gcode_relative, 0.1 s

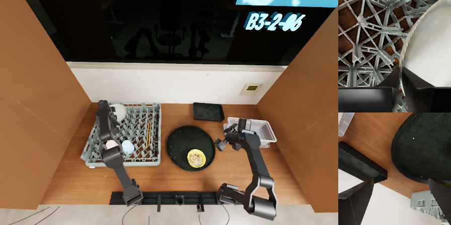R 317 -263 187, 55 22 -81, -62 75 -21, 75. L 445 450 135, 41 13 -90, 86 27 43, 2. Camera -77 79 901, 63 -2 -78, 0 -100 2

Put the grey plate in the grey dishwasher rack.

T1 G91 G1 X-11.0 Y10.5 Z-7.8 A2.7 B-0.5 C-2.5 S74.7
T2 G91 G1 X0.0 Y0.0 Z0.0 A0.0 B0.0 C0.0 S0.0
